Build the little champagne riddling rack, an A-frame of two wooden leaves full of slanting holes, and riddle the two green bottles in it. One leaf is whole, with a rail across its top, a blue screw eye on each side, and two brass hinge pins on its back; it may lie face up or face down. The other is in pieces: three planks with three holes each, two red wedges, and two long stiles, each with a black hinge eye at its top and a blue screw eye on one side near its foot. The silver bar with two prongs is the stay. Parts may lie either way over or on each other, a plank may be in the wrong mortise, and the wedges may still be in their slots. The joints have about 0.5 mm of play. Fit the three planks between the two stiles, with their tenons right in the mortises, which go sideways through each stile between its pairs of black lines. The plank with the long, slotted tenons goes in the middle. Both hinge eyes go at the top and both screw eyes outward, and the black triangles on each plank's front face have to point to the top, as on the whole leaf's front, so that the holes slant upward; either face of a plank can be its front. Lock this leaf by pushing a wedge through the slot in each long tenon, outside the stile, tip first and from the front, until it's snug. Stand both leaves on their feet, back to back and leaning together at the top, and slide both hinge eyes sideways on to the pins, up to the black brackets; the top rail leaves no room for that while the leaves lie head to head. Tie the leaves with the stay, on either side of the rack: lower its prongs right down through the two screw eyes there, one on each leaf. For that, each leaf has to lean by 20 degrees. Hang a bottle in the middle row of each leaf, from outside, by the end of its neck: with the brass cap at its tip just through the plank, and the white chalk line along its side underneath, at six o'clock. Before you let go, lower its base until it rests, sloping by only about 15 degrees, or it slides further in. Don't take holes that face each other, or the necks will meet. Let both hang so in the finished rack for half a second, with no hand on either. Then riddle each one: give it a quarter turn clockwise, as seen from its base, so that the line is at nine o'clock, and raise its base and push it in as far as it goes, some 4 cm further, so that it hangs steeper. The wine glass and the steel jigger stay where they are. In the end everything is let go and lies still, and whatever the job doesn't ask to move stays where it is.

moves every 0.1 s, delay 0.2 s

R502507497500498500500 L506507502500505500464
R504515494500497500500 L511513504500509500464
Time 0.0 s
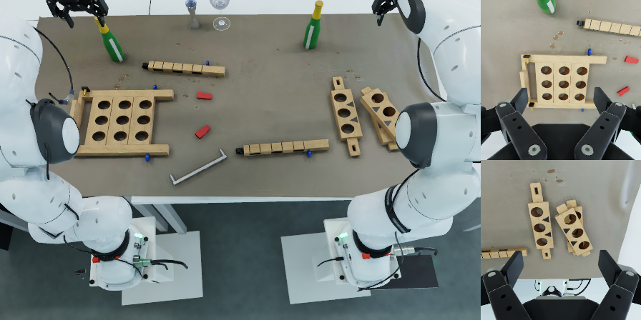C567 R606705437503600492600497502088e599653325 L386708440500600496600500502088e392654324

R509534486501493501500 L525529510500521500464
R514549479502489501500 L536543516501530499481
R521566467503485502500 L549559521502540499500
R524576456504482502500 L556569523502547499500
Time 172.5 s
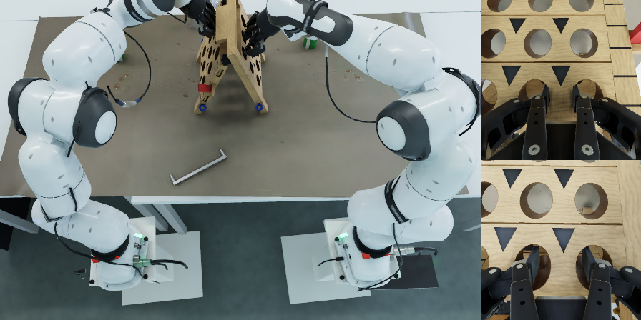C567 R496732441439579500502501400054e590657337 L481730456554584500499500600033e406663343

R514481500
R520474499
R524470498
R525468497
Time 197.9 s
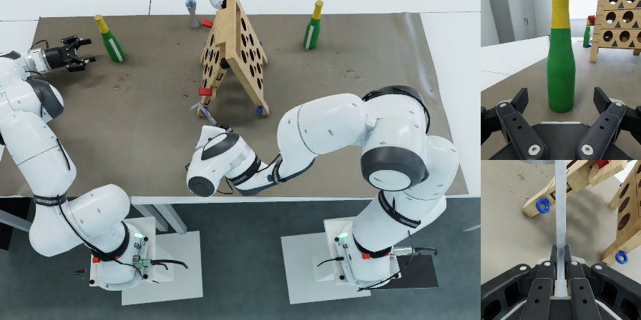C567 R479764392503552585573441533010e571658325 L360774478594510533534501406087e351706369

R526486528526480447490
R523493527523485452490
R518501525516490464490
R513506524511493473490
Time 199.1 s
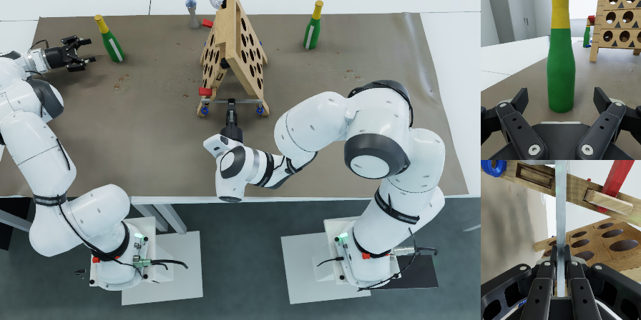C567 R489760411499510599503401510010e566662333 L360774478594510533534501406087e351706369

R502506501500500497490
R502505501500500497490
R502504501500500497490
R501504501500500497490
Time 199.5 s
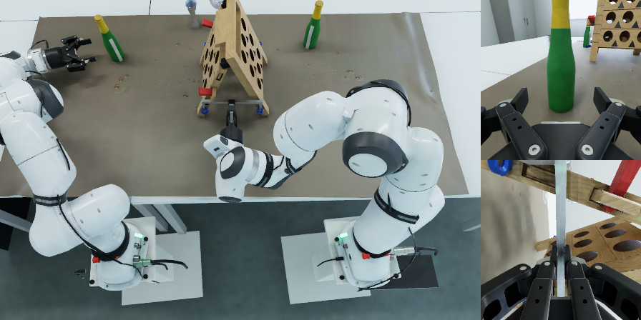C567 R489761411499510599503401510010e565663333 L360774478594510533534501406087e351706369

R501504501500500497490
R501503501
hold
hold
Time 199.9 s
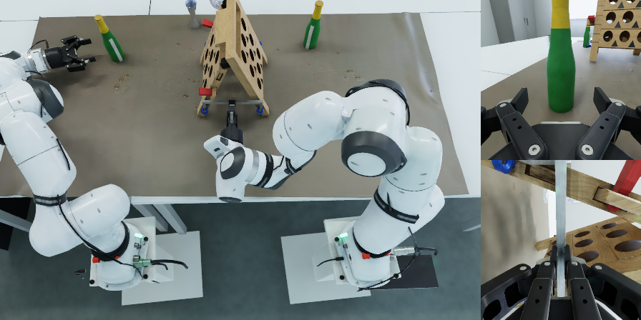C567 R489762411500511599501401511010e565663334 L360774478594510533534501406087e351706369

hold
hold
hold
hold
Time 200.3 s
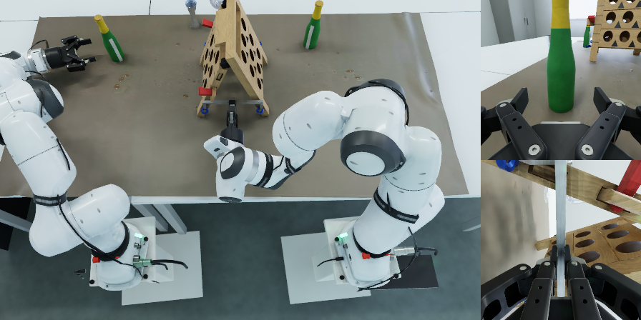C567 R489762411500511599500401511010e565664334 L360774478594510533534501406087e351706369

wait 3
R501502499
R501503499
R501505499
R501507499
R501508499
R501508500
R501509500
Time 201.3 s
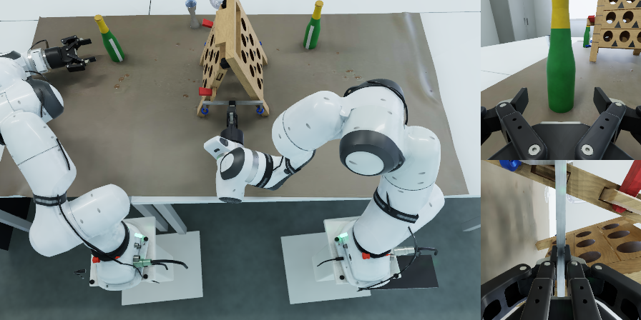C567 R489763411500511599499401511010e564664335 L360774478594510533534501406087e351706369

R501509500
R501511500499500501490
R502514500
R502516500
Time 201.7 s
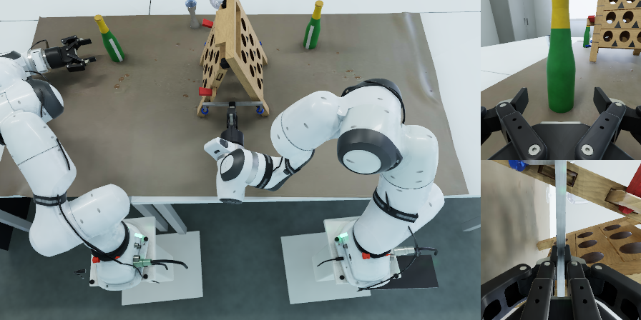C567 R489765411499510599498401510010e563665336 L360774478594510533534501406087e351706369

R503518500498500502490
R503519500498500503490
R504519500498500503490
R504520499498500503490
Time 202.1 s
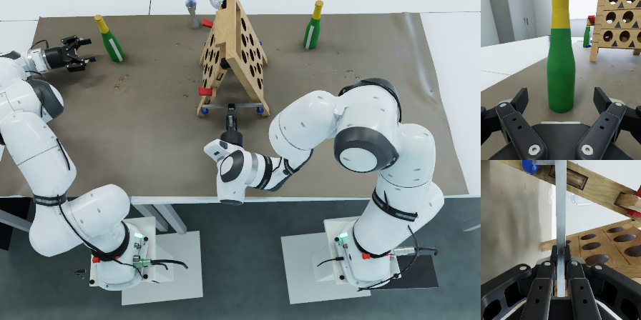C567 R488767410498510599497401510010e562666337 L360774478594510533534501406087e351706369

R504519500498500503490
R504514500499500503490
R503512500
R503512500
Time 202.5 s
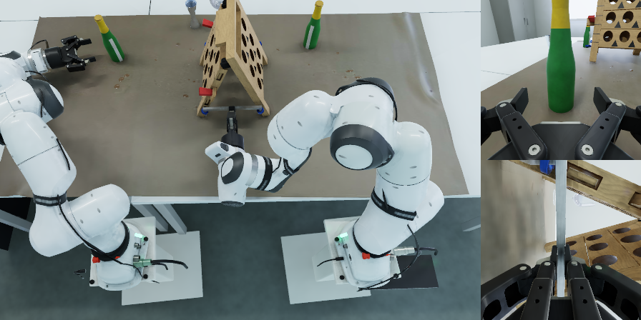C567 R488771410498511599498401511010e561668339 L360774478594510533534501406087e351706369

R503512500
R503511500
R503511500
R503511500
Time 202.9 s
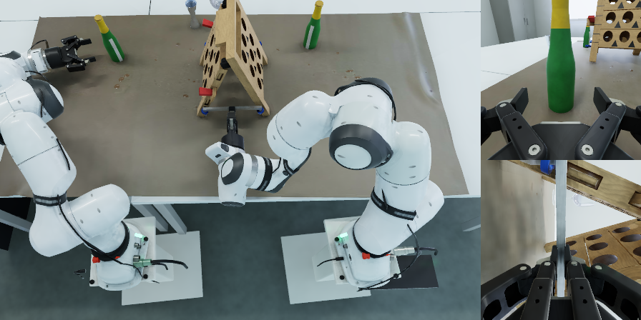C567 R488771410498510599498401510010e561668339 L360774478594510533534501406087e351706369

R503511500
R503510500
R503509500
R503509500
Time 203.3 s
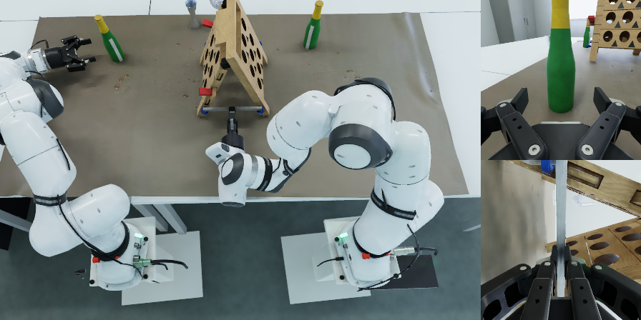C567 R488771410497511599500401511010e560668339 L360774478594510533534501406087e351706369

R503508500
R502507500
R502505500
R501503500499500500490
R501501500
R501500500500500500490
R501500500500500500516
R501500500500500500516
R501500500500500500516
R500499499500500500508
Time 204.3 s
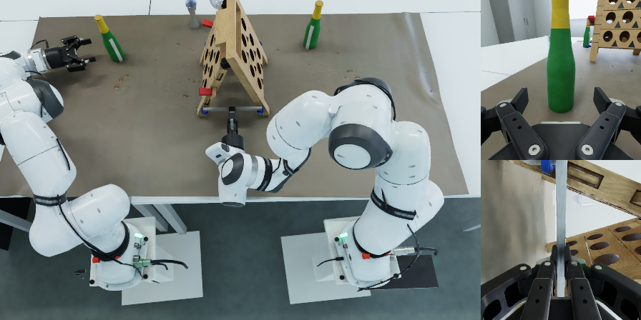C567 R489772410498511599500401511018e560668339 L360774478594510533534501406087e351706369

R499498499
R499497499
R499497499
R499497499
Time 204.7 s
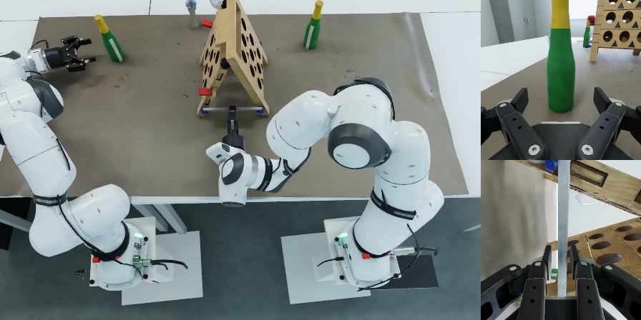C567 R489772410498511599499401511026e560668339 L360774478594510533534501406087e351706369

R499497499
R500497500
R500497500
R501497500
R501497500
R501497497
R501497495
R501496489
R502495483
R505490473
R510487465499501500500
R523476463494502501500
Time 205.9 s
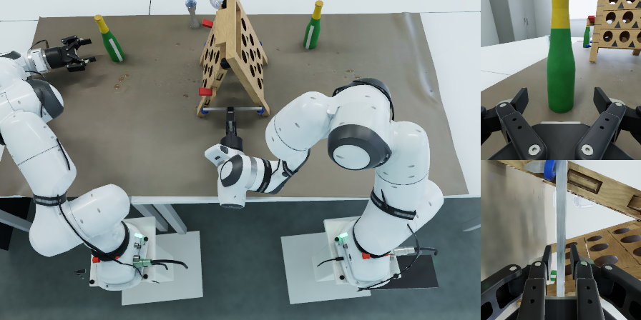C567 R486771407496510599500401510026e561667337 L360774478594510533534501406087e351706369

R534465464490503501500
R549459479481503502540
R547464490483502501540
R557463502479503502540
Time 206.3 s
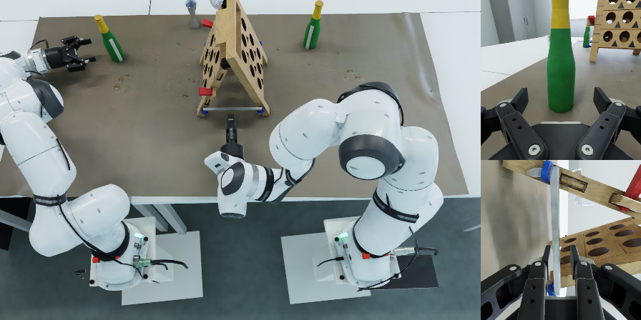C567 R490766398497520598502402520026e567661327 L360774478594510533534501406087e351706369

R549475501484503501540
R556485509475504502537
R544492507478503501524
R554493515468504503512
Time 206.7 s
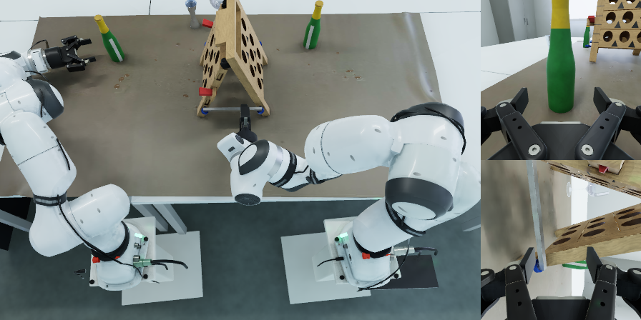C567 R502758399497539592505408539076e583652308 L360774478594510533534501406087e351706369

R555497517465506503500
R549496517468504505500
R545495518470504506500
R538499513474503506500
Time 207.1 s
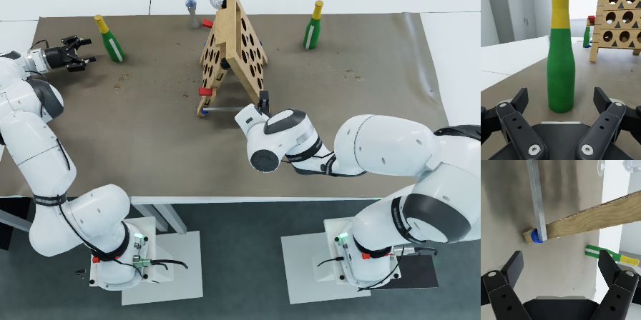C567 R517757406501567574508426567087e593651300 L360774478594510533534501406087e351706369

R540501513471504505500
R532502508473503505500
R540501514467504504500
R530500510473503503500
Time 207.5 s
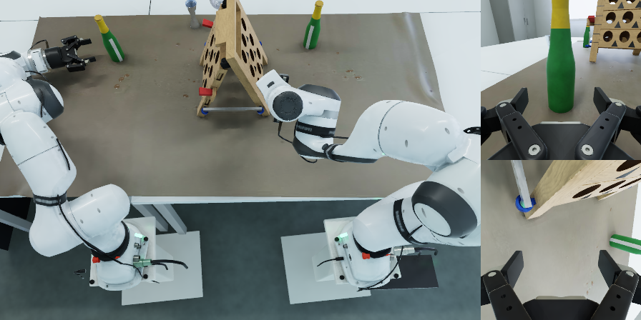C567 R531757412501586551515449585087e599651301 L360774478594510533534501406087e351706369

R535500521471504507500
R539503531469505511500
R543506549476505521500
R542506565487505528500
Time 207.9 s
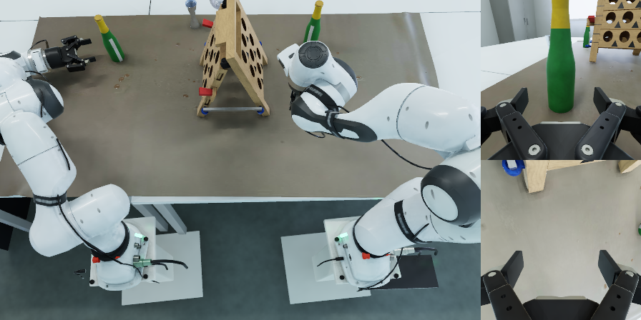C567 R545756416498597524522477595087e603651306 L360774478594510533534501406087e351706369

R535507571500505535500
R522507556505504527500
R515505551510505526500
R508502543511505523500
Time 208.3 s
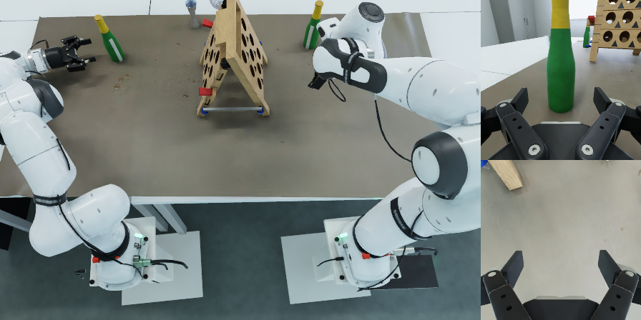C567 R559756435468593516531494595087e602651315 L360774478594510533534501406087e351706369

R510502547512504526500
R514501546511504523500
R520502554512505527500
R516500549511504523500
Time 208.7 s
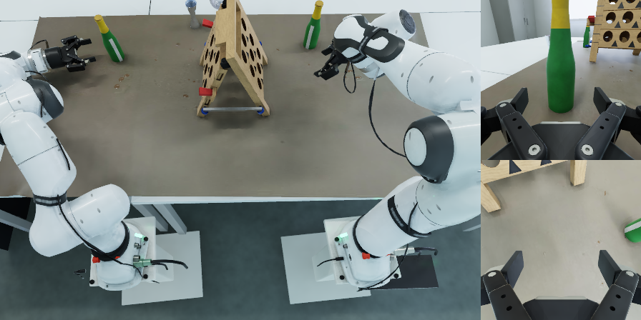C567 R563756446445579528537493593087e600653322 L360774478594510533534501406087e351706369

R522501562514504530500
R528503574516505537500
R531517582517505539500
R535534587517505536500
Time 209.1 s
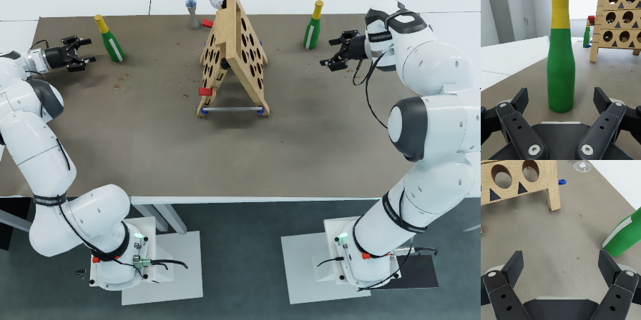C567 R567754459424552538543496590087e595658336 L360774478594510533534501406087e351706369

R525552578513504528500
R512562569510502522500
R502554554507501515500
R498539542506501511500
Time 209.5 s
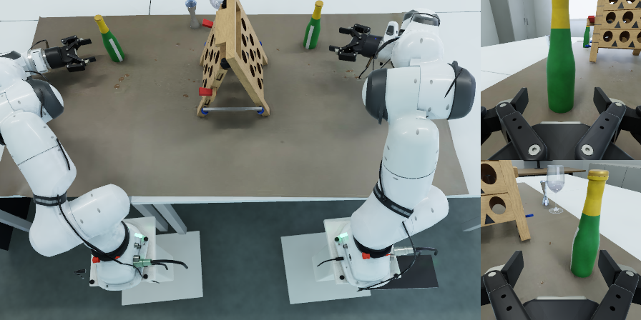C567 R577764478414519547548500588087e592673361 L360774478594510533534501406087e351706369

R499518529505501507500
R501502520505502504500
R503494515504502503500
R504492511504503503500
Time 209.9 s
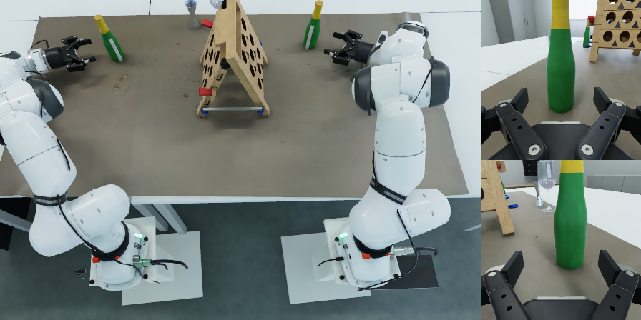C567 R576776486412513546547502588087e593687373 L360774478594510533534501406087e351706369

R504495509503503503500
R504497508503503504500
R503498506502503503500
R502500504502502502500
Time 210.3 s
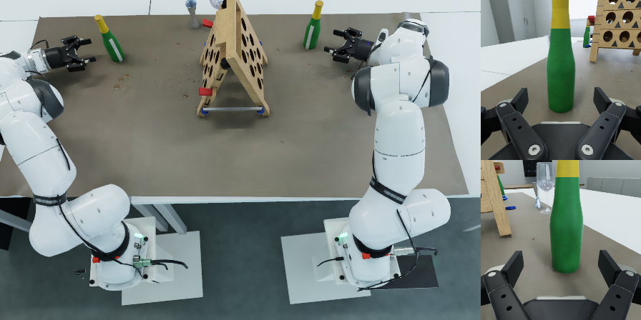C567 R576774488413511547548501588087e594688374 L360774478594510533534501406087e351706369

R501501503
R500502501
R499502501
hold
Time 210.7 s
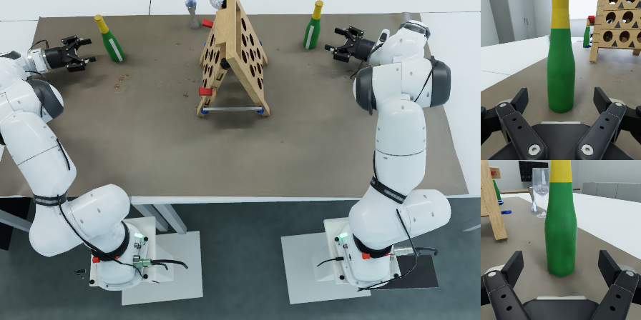C567 R577773489413508549549501587087e594688374 L360774478594510533534501406087e351706369

hold
hold
hold
hold
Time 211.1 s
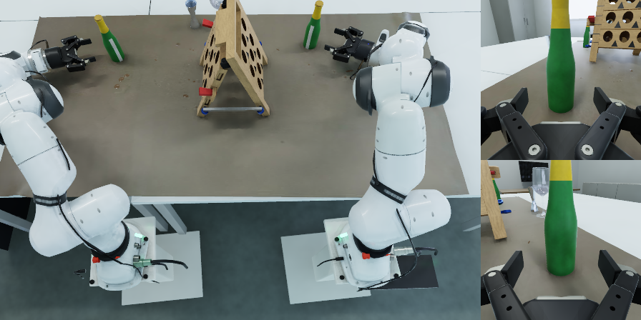C567 R577774489413508549549500587087e595688375 L360774478594510533534501406087e351706369

hold
Re514496498
Re528493495
Re542490492
R502497496
R503492495
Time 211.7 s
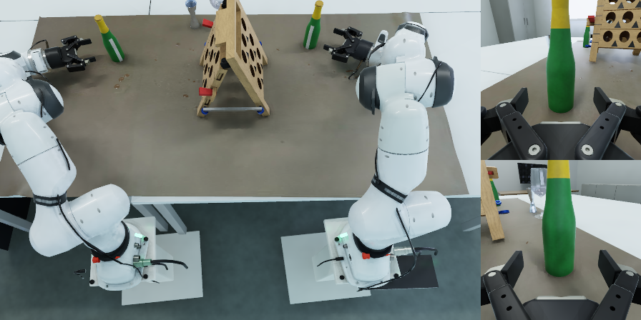C567 R576776490414507550550501587087e599688374 L360774478594510533533501406087e351706369

R500494495
R495501495499499497500
R492505495
R494505495
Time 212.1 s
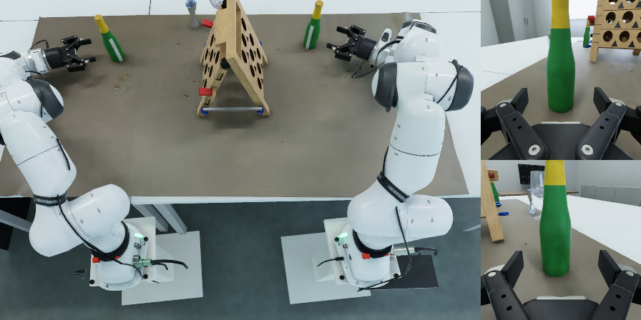C567 R578772490413507549549499587087e605687373 L360774478594510533533501406087e351706369

R498504496
R501502498
R502500499
R502499500
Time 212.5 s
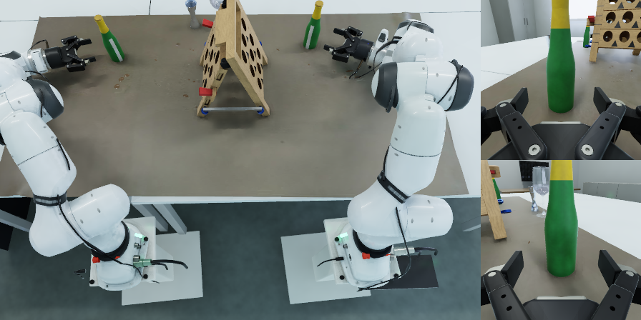C567 R576774489413509549549500587087e605686373 L360774478594510533533501406087e351706369

R502498501
R502499501
R502499500
hold
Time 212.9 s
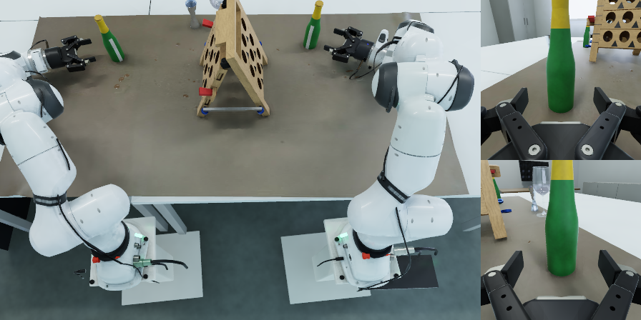C567 R576774489413509549549500587087e605686372 L360774478594510533533501406087e351706369

hold
hold
R498501502 L503501501
R495501503 L506501502
R489502506 L512502504
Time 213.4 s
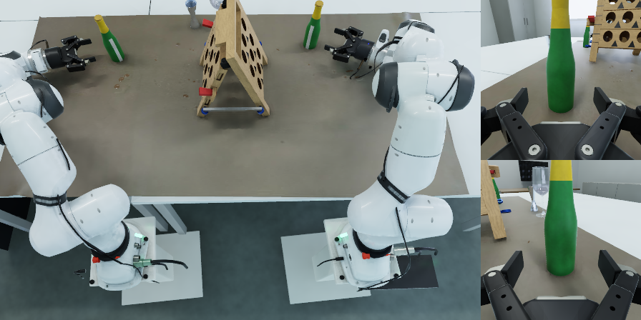C567 R577774489413509549549500587087e605686372 L360774478594510533533501406087e352706369

R484502510499499501500 L518502506
R478503514 L524503509
R475504518 L527504511
R474505520 L527504512
R475506522 L526503512
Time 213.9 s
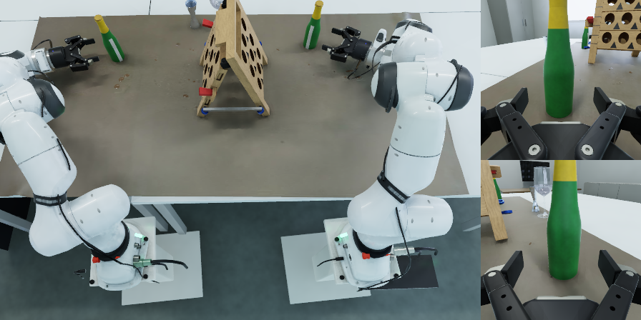C567 R572774489413509548548500588087e604686373 L365774479594509532532500405087e353706370

R477506523 L524502512
R478507525499502503500 L522502512
R481507525499502503500 L520501512501497500500
R482507525499503504500 L518501511501497500500
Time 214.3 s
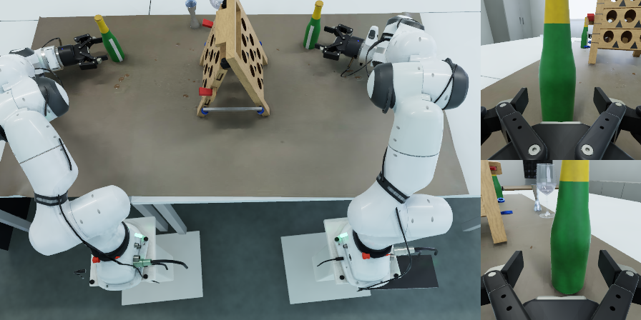C567 R566774491412511546547498589087e602686373 L373775481595510531531499405087e356706371

R486506523499503504500 L514500510501496500500
R488505522498503504500 L511500510501496500500
R492504519498503504500 L507499509502496500500
R494503518498503504500 L504498509502496500500
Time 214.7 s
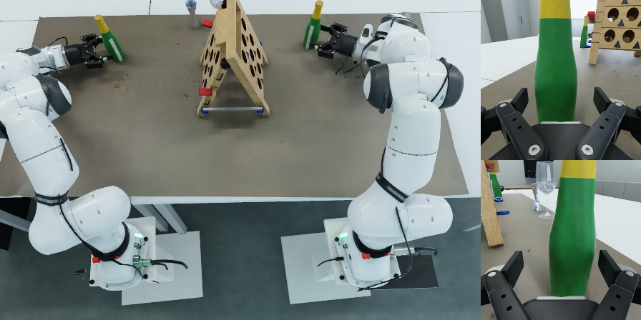C567 R562775493412511546546498589087e600688374 L377776482595510530530499405087e357705372

R495503516499503504500 L502498508502496500500
R496504516499503504500 L502498508502496500500
R496504516499503504500 L502498508502496500500
R496504516499503504500 L502498508502496500500
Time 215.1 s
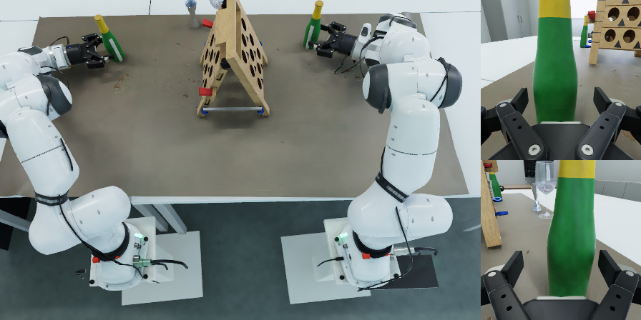C567 R562774494412511546546498589087e600689375 L377776482595510530530499405087e358705372

R496505513498503503500 L503499506502497500500
R496504509 L502500504
R498502505 L501500502
R500499502
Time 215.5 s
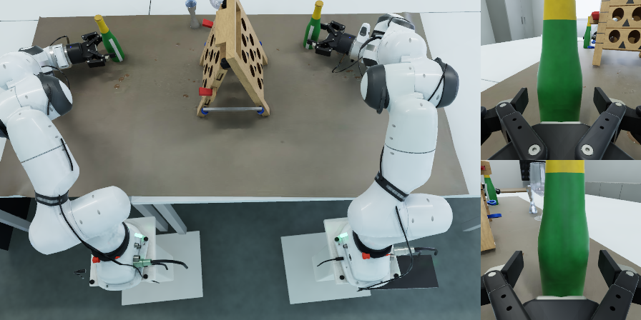C567 R560776498413509548549501587087e600691376 L378776484594509533533500406087e358704372

R502497500
R502497499
R502498498
R502498497
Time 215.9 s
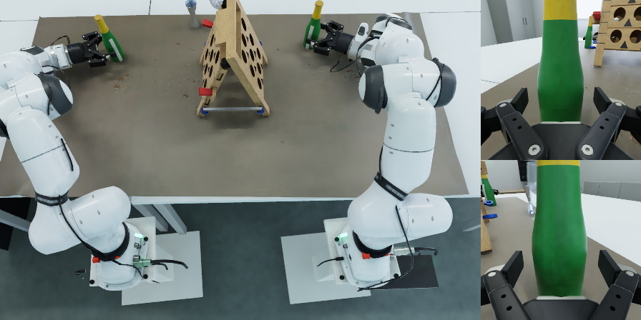C567 R560776499413508549549501587087e599692377 L378776484594509533533501406087e358704372

R502498497
R502498497
R501498497
R501498497
R500498497
R500498497
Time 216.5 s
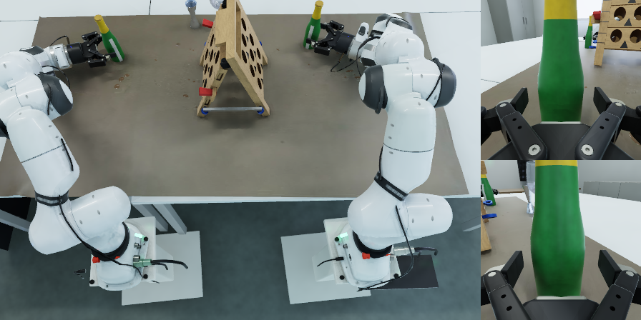C567 R560776499413509549549501587087e599691376 L378776484594510533533500406087e358704372

R500499497
R500499497
R500500498
hold
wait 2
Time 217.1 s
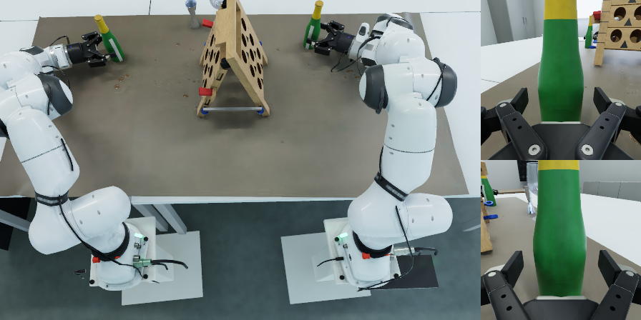C567 R561775498413509549549501587087e599691376 L378776484594510533533500406087e358704372

hold
R499500500501499500460 L500500500500500500460
R499500500501499500460 L500500500500500500460
R499500500501499500460 L500500500500500500460
R499500500501499500460 L500500500500500500460
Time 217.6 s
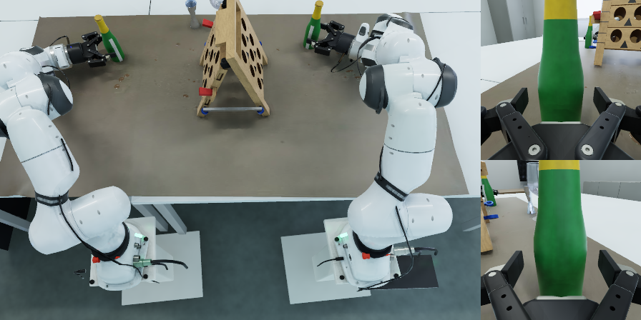C567 R561775498413509549549501587071e599691376 L378776484594509533533500406071e358704372

R499500500501499500460 L500500500500500500460
R500500500501499500460 L500500500500500500460
R500500500501499500460 L500500500500500500460
R500500500501499500460
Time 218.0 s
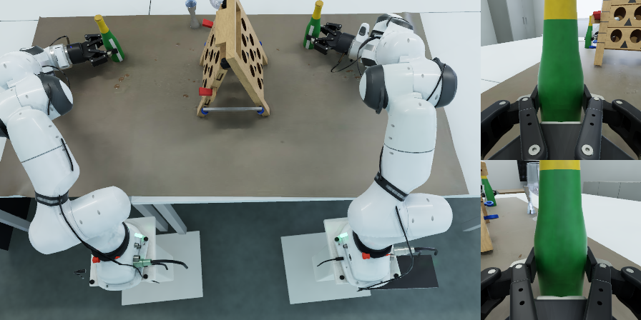C567 R561775498413509549549501587055e599691376 L378776484594510533533500406055e358704372

hold
hold
hold
hold
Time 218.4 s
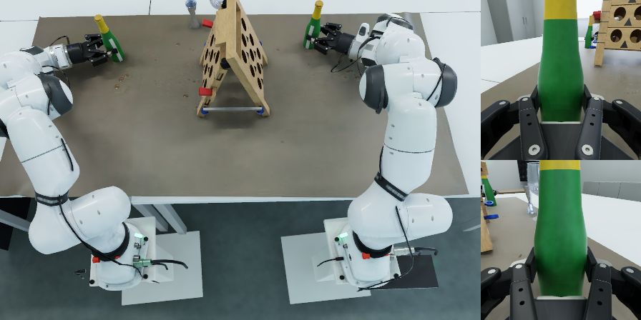C567 R561775498413509549549501587055e599691376 L378776484594510533533500406055e358704372

hold
hold
R500496501 L500496500
R500492501 L500492500
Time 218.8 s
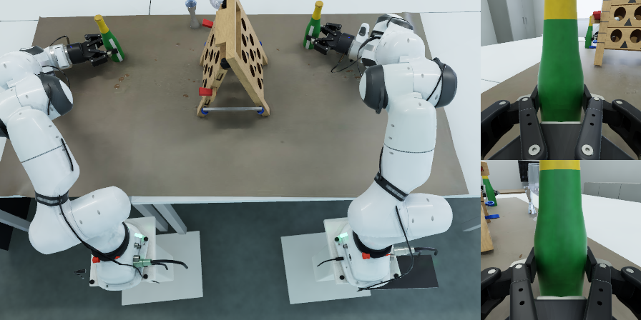C567 R560775498413508549549501587055e599691376 L378776484594510533533501406055e358703372

R500481501 L500481500
R500470501 L500470500
R500451500499500499490 L502450498500500501490
R499435497498500497490 L503435496
R498418494497500495490 L506419493497500503490
R497409491496501493490 L508410489497500505490
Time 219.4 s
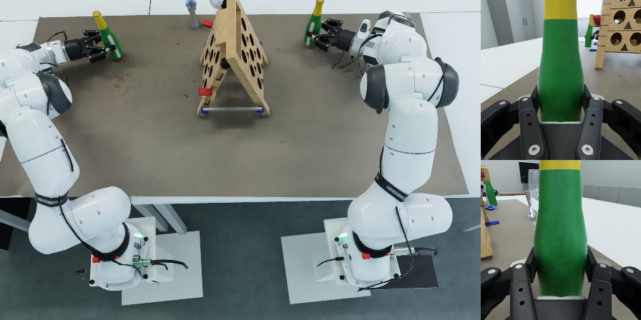C567 R561767499413507548548499588055e599687373 L378767485594510534533503406055e360698370

R496403487495501491490 L510404486496500508490
R495402484495502489490 L511405483496501510490
R495412481494501485490 L514417481495501515490
R494423479494501481490 L516430479494501520490
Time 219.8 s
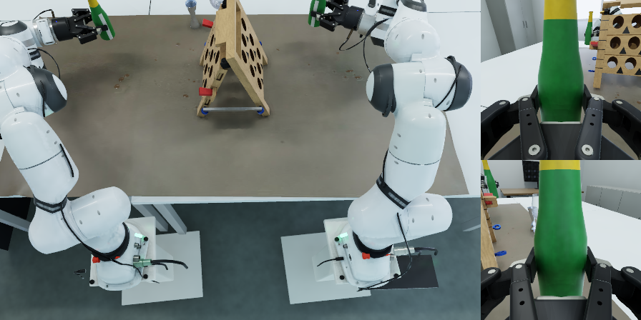C567 R560740499412515546546495589055e598675364 L379739484593515533533505406055e365684363

R493445475493500473490 L521453476493502529490
R492462474492499467490 L524470474493502535490
R490478473491497460490 L528485471493503542490
R489486475491495457490 L530494469493504545490
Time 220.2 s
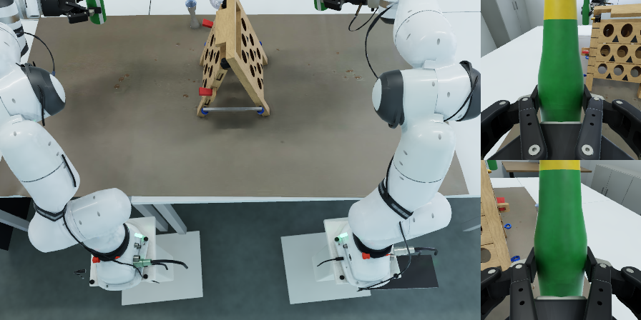C567 R558722492418541540539489591055e595665351 L385720479587539528527509404055e373671352

R489489477491493455490 L531499467493505547490
R490489480491491456490 L530500467493506547490
R490489480490489456490 L528500468493507548490
R491488481488488457490 L526499470492508548490
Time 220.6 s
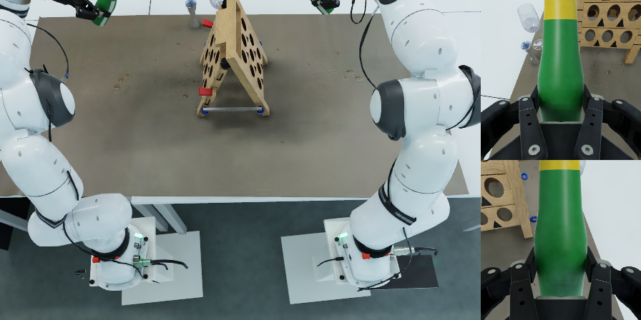C567 R555722481445580524521485597055e591662346 L395720469560578517513511401055e384662343

R491489486493488460490 L526497473497508545490
R490491491498488462490 L527496475502508542490
R488493493511489469490 L527495475513508537490
R486492490521489475490 L526494474522508533490
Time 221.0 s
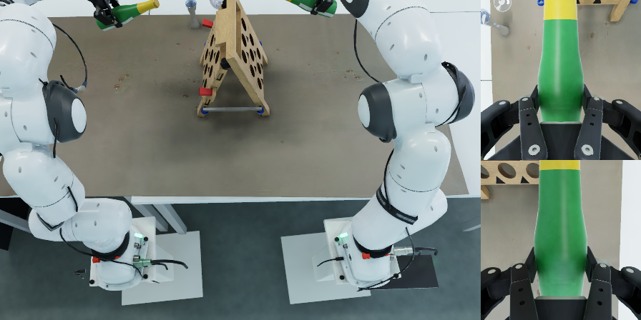C567 R553721471482598507498493600055e585662346 L405721459518598505498505400055e392658334

R487489487532489483490 L527493469533509528490
R490488481527491492490 L517492472527507518490
R491488469532489496490 L518491467532508516490
R493487465538487495490 L517490468537509518490
